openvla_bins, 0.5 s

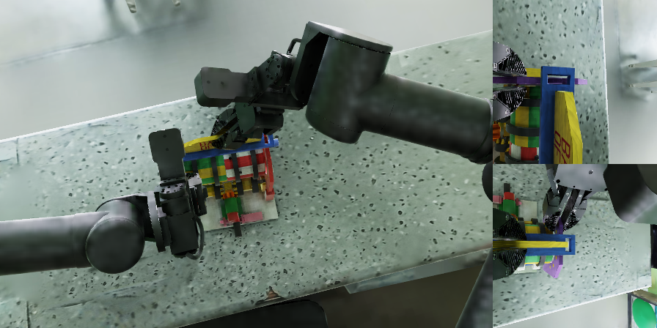R -48 -45 833, -50 33 80, -18 -94 28, 8. L -123 33 895, -10 -20 97, 98 -18 7, 12. Camera 1018, 0 -31 -95

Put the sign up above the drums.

128 130 133 130 128 128 0 128 128 128 128 128 128 29
